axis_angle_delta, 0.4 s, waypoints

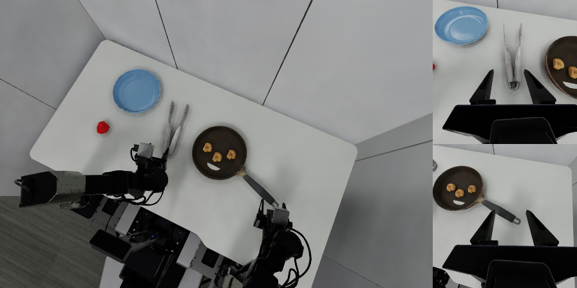R 288 -333 137, 80 17 -57, 22 -98 1, 66. L 298 110 80, 81 17 -55, 21 -98 1, 67. Camera 230 -167 939, 20 10 -97, 43 -90 -1

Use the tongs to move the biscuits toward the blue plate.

right position: 0.0 -0.1 0.2; rotation: -0.50 -0.71 -0.50 0.6; gripper: 6.7
left position: -0.3 -1.7 -1.1; rotation: 0.74 -0.25 -0.63 1.2; gripper: 6.7
